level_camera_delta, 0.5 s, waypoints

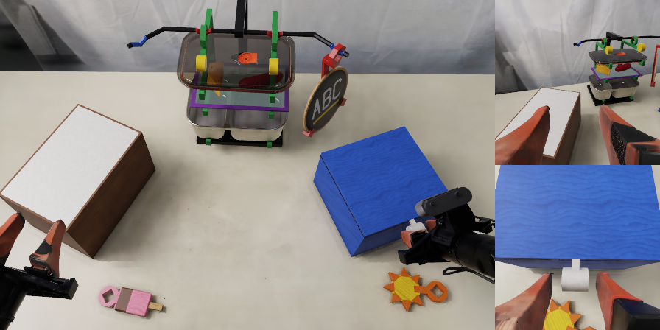R 313 728 286, -20 82 54, 94 0 35, 46. L -273 529 213, 19 18 97, 98 3 -19, 49. Camera 849, 0 86 50, 100 0 0

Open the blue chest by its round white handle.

R498512506500500500498 L500500500500500500501
